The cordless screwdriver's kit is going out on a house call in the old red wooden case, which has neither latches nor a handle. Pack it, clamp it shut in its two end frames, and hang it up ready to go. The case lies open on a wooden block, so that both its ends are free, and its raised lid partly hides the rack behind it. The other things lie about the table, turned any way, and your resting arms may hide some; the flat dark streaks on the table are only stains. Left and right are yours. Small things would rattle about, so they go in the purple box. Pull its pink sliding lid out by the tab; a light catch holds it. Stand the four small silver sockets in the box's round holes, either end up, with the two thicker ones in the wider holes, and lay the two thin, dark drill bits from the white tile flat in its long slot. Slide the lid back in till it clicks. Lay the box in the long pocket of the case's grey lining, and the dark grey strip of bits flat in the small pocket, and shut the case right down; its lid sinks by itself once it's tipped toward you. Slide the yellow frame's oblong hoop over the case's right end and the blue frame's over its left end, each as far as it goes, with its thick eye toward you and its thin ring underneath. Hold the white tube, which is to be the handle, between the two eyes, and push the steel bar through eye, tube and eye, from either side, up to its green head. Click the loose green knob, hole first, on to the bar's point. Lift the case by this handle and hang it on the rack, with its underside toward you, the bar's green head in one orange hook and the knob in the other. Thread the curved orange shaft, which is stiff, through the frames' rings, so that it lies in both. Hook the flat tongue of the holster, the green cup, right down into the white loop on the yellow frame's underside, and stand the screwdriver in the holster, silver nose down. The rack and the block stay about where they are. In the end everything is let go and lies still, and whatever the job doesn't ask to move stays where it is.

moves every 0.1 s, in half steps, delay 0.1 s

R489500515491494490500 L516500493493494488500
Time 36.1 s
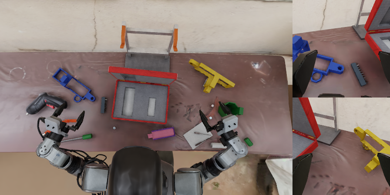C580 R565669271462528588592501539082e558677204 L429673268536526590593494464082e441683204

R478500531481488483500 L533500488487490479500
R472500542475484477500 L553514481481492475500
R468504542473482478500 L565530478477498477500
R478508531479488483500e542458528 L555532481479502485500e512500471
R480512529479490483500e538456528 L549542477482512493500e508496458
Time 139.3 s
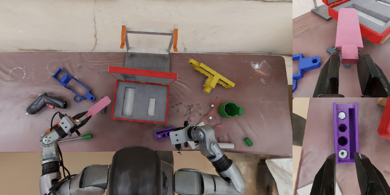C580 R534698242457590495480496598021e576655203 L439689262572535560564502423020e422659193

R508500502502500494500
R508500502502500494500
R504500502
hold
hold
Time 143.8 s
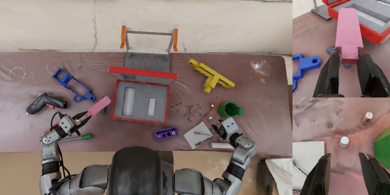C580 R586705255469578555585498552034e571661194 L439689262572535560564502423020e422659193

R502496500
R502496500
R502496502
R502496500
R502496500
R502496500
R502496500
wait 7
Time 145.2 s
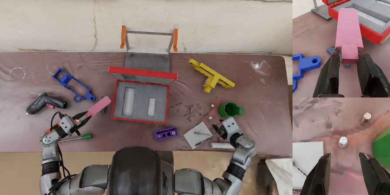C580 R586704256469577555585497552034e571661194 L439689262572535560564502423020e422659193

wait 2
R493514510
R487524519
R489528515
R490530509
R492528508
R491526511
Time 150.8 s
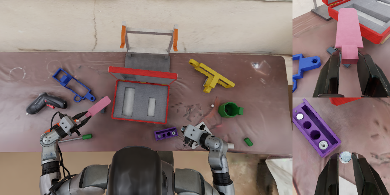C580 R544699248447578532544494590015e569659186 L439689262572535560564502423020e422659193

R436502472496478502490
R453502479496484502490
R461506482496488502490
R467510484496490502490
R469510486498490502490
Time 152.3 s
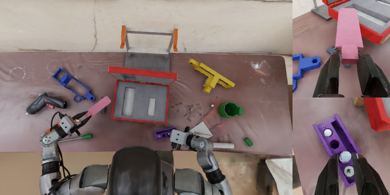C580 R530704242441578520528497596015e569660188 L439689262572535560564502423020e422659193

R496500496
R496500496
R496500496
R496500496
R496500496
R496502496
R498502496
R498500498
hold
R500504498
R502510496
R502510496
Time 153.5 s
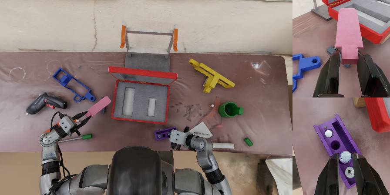C580 R529704242440578520528497596015e569661188 L439689262572535560564502423020e422659193

R502506498
hold
hold
R498506496
R498510498
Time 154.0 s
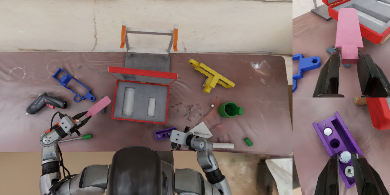C580 R530705242440578520528496596015e569661188 L439689262572535560564502423020e422659193

R498514498
R500516498
R500512500
R502510498
R504510496
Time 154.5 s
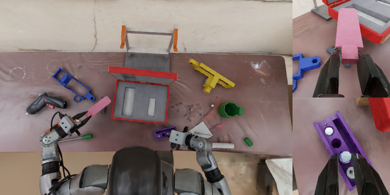C580 R529707242439577520526495596015e569661188 L439689262572535560564502423020e422659193

R504506496
hold
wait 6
R500502500500500500514
R500500500500500500507
hold
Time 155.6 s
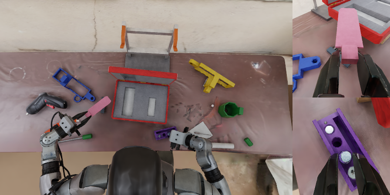C580 R530708242440578520528496596020e568661188 L439689262572535560564502423020e422659193

hold
hold
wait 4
R504480502498502498500
R506460504496504496500
R527460515500516498500
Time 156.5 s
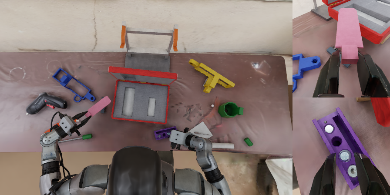C580 R530706242441579520528497596022e568661188 L439689262572535560564502423020e422659193

R541474524504530502500
R558486535508540506500
R564492540510542505500
R568494542510542503500
R570494540508542504500
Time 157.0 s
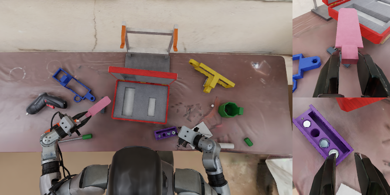C580 R540702247447577535550495586022e567661185 L439689262572535560564502423020e422659193

R570496540506544504500
R572496540504546504500
R574498540504544504505
R576498538504546504505
R578500536504546504506
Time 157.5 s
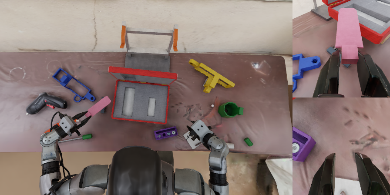C580 R555702255459575553575495566024e565664185 L439689262572535560564502423020e422659193

R578500536504546504500
R578500534504546504500
R578502534504546504500
R576502532504546504500
R572502528504542502500
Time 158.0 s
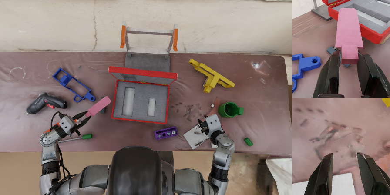C580 R570703262477572565592496538029e564668190 L439689262572535560564502423020e422659193

R551500519502530502500
R543500516504526500500
R539500518504524500500
R537500518506524500500
R535498514504520500500
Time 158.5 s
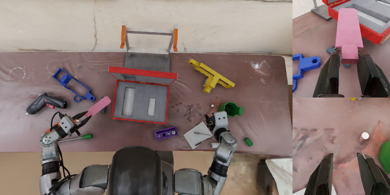C580 R579705266490571570598497517029e563671194 L439689262572535560564502423020e422659193

R525496511504514500500
R523494511504512500500
R521496511504510500500
R523496511504512500500
R521496511504512498500
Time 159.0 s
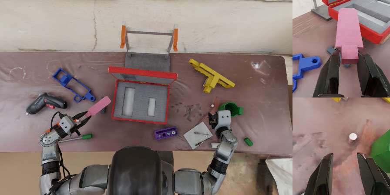C580 R583706267496570571600498508029e563672196 L439689262572535560564502423020e422659193

R521494513504512498500
R517494509504508498500
R512494505
R508494504
R508492506
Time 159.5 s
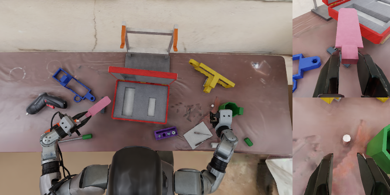C580 R585706268499570572600498502029e563673198 L439689262572535560564502423020e422659193

R508492506
R508492506
R508490506
R508490506
R508490506
R506490506
R506490506
R506492506
R504492506
R504492506
R504494506
R504492506
R504492506
R504494504
R504494504
R504492506
R504494504
R504494504
R504494504
R504494504
R504494504
R505506518
R504516528
R501520524
R499520518
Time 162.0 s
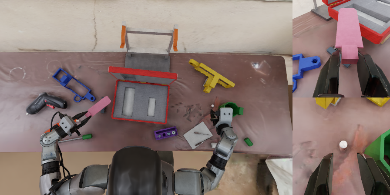C580 R587707271501568573600497501029e562673200 L439689262572535560564502423020e422659193

R497520518
R497518518
R497516514
R497514512
R495512512
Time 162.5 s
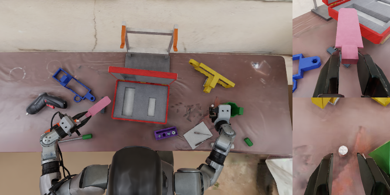C580 R587710275501569573600497501029e562674203 L439689262572535560564502423020e422659193

R495512512
R495512514
R497510512
R496506508
R496504504
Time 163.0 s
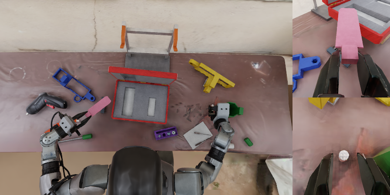C580 R587713277501569572600497501029e562674205 L439689262572535560564502423020e422659193

R494500504
R494500506
R494500506
R494500504
R494500504
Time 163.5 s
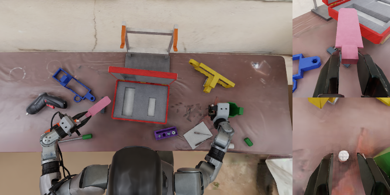C580 R587713277501569572600497501029e562674206 L439689262572535560564502423020e422659193

R494500504
R494500504
R494500504
R494500504
R494500504
R494500504
R496498502
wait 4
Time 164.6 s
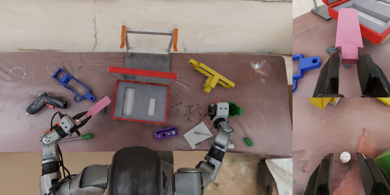C580 R586713277501569573600497502029e562675206 L439689262572535560564502423020e422659193

R500500500500500500471
R500500500500500500471
R500502500498500500484
R500502500498500502489
R500500500500500500489
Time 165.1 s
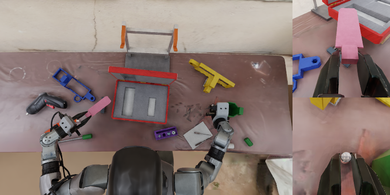C580 R586713277501569573600497502011e562674206 L439689262572535560564502423020e422659193

R502500500500500500489
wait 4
R498480498502500502490
R494460498502498504490
R469452486506486504490
R444458473506474504490
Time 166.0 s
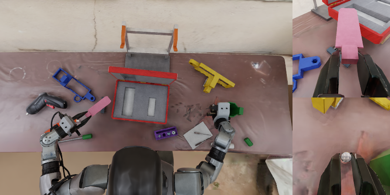C580 R586709277500569573600497503011e562674205 L439689262572535560564502423020e422659193

R426468466508464504490
R420470466508460504490
R439476479508470502490
R439480475506470500490
R432484468504466500490
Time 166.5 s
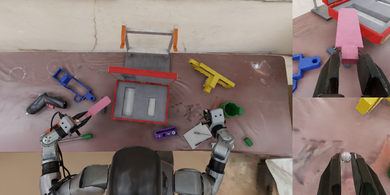C580 R573704270483566573597497526011e562672195 L439689262572535560564502423020e422659193

R442488473504470500490
R438486473504468500490
R434488466502464500490
R446492471500472500490
R446488471498470498490
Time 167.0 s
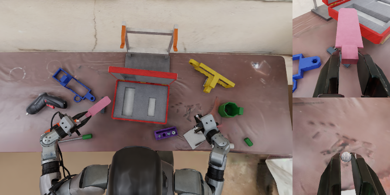C580 R561701263467566567588496548011e562669188 L439689262572535560564502423020e422659193

R438488465498466496490
R452492471498474498490
R448490471498472498490
R442488465494466498490
R427488454494458496490
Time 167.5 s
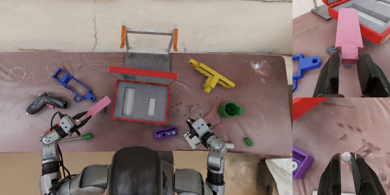C580 R550699257454567558575495566011e563666185 L439689262572535560564502423020e422659193

R427490452494456498490
R427496452496456498490
R427498452496456500490
R429506452496458502490
R439510457498464502490
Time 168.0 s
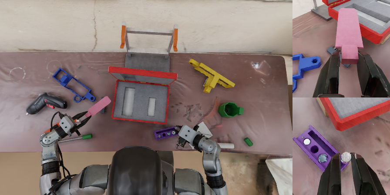C580 R534697248440570538550495587011e565662184 L439689262572535560564502423020e422659193

R450512463498470502490
R469508476498482502490
R477512479498486502490
R479514483498488502490
R479516483498488502490
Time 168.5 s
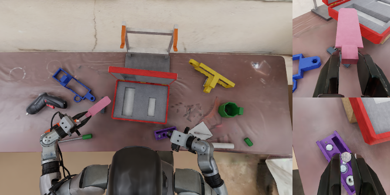C580 R526699243433570527533496594011e566662185 L439689262572535560564502423020e422659193

R481514485498490502490
R487514489
R494516492
R496518496
R496518496
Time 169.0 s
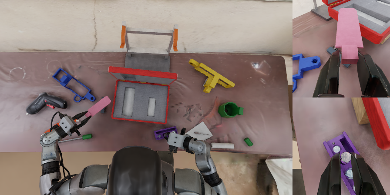C580 R524702241432570522528496596011e566662185 L439689262572535560564502423020e422659193

R496516496
R496510496
R496504496
R496502498
R496502496
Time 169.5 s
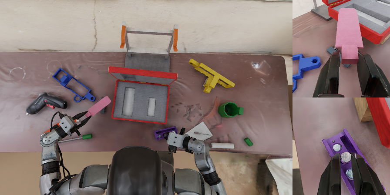C580 R524704241432570522528496596011e566663185 L439689262572535560564502423020e422659193

R496502496
R498500496
R498500498
R498500498
R498502496
R498502496
hold
R498500496
R498500496
R498500498
hold
R498502496
R498502496
hold
R498500498
R496500496
R498500496
R498502496
R496500498
R498500496
R498500496
R498500496
R498500498
R498502498
hold
R498502496
R496500496
R496500496
R496500496
R496500496
R496500496
R496500496
R496500498
R496504496
R494508496
R494508496
R494506496
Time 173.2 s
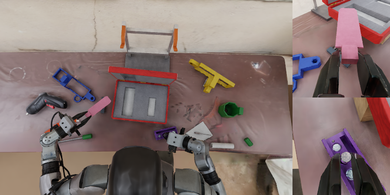C580 R524705241432570522528496596011e566663185 L439689262572535560564502423020e422659193

R496502496
R496502496
R496506496
R496512498
R496516498
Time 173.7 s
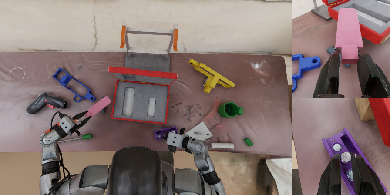C580 R523705241432570522528496596011e565663185 L439689262572535560564502423020e422659193

R496516496
R496512496
R496506496
R496502496
R496502496
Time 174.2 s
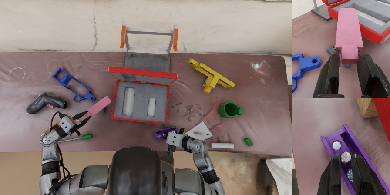C580 R523708241432570522528496596011e565664186 L439689262572535560564502423020e422659193

R496500496
R496500496
R496500496
R496500498
R496500498
R496500496
R498502496
R496500498
R496500498
R498502496
R498502496
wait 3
R498500498
hold
hold
R498502498500500500514
R500502498500500500507
hold
hold
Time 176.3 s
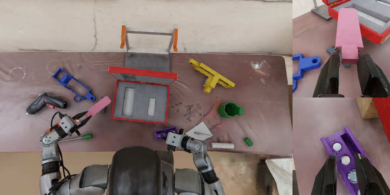C580 R523708241431569523528496596019e565664185 L439689262572535560564502423020e422659193

hold
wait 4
R500480496
R500458494498498500500
R526450501498494492500
R546454507497490484500
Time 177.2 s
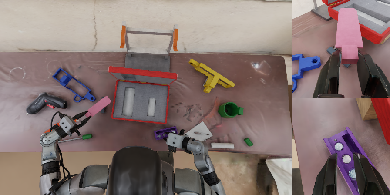C580 R524704240432570522527496596018e566662185 L439689262572535560564502423020e422659193

R571474510497490478500
R579490510499492476500
R579500510499494478500
R581502507499494478500
R585504507497494478500
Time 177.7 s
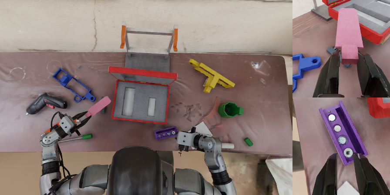C580 R538701241443581515519496598018e571656187 L439689262572535560564502423020e422659193

R582504505497496480500e521464511
R585504509499498478500e521460515
R583500511499498480500
R577498514501500482500
R551496511501500488500
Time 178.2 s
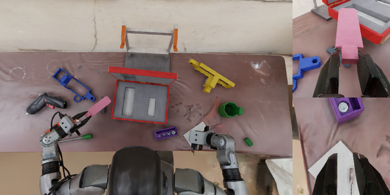C580 R556703241456590509515497599018e575650190 L439689262572535560564502423020e422659193

R545498511501500488500e511476515
R543500510499498488500e511474517
R545502509499500488500
R533502508500502494500
R529500510502502494500
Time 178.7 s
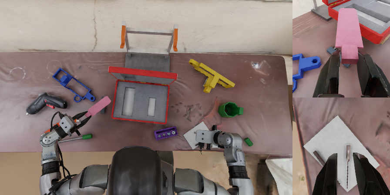C580 R565704241464593507513498599018e577646193 L439689262572535560564502423020e422659193

R525500509502500494500
R525500509502500494500e505484512
R525500509502500492500e507482514
R523500509502500494500
R519500509502502496500
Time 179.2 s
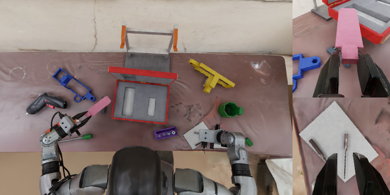C580 R569705241468595506512498599018e577644194 L439689262572535560564502423020e422659193

R517498509
R513496509
R509494510
R507494510
R507494510
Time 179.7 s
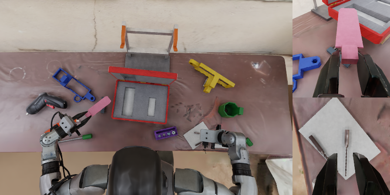C580 R571705241469595505512499599018e578644195 L439689262572535560564502423020e422659193

R507494510
R507494510
R507494510
R506494508
R504496508
R502498506
R502498504
hold
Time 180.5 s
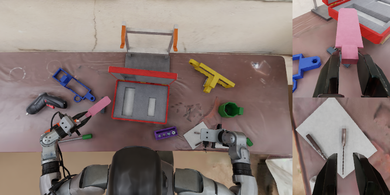C580 R571705242470595506513497599018e578644195 L439689262572535560564502423020e422659193

hold
R496516500
R490530503
R490530499
R494530494
R494526494
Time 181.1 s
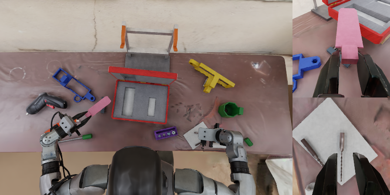C580 R570708243469595507513497599018e578646196 L439689262572535560564502423020e422659193

R492526498
R494520496
R496518496
R496518496
R496518498
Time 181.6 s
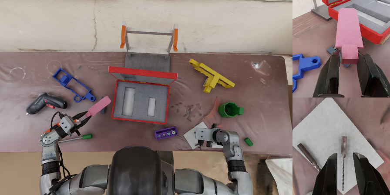C580 R569712243469595507513497599018e577648197 L439689262572535560564502423020e422659193

R496518498
R496516498
R496510498
R498506498
hold
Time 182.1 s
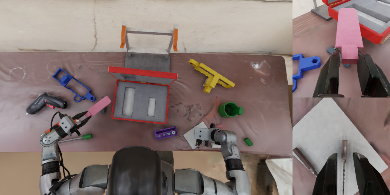C580 R568715243469595507513497599018e577650197 L439689262572535560564502423020e422659193

hold
hold
R498502498500498500482
R500502498500498500482
R500500500500498500493
hold
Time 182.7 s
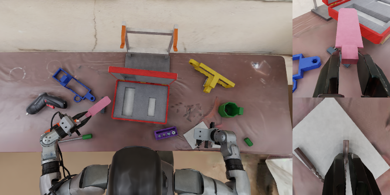C580 R568715243469595506512497599005e577650197 L439689262572535560564502423020e422659193

hold
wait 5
R494480504500500502496
R488460507500500504496
R465450516502496508496
R439452523505492512496
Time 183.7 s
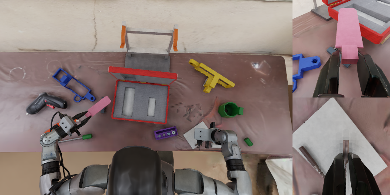C580 R567712243469595505511498599005e577648198 L439689262572535560564502423020e422659193

R437462522503490512496
R431468516501488512496
R424472510501486512496
R416476505499484512496
R440484499499490510496
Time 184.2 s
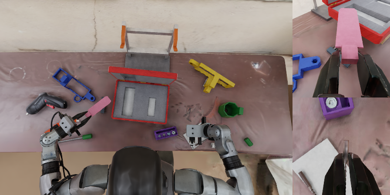C580 R552704248461592504501496600005e578647201 L439689262572535560564502423020e422659193

R442484495496490508496
R433482492497488510496
R415478491497482512496
R439486489496488508496
R439490483494488508496
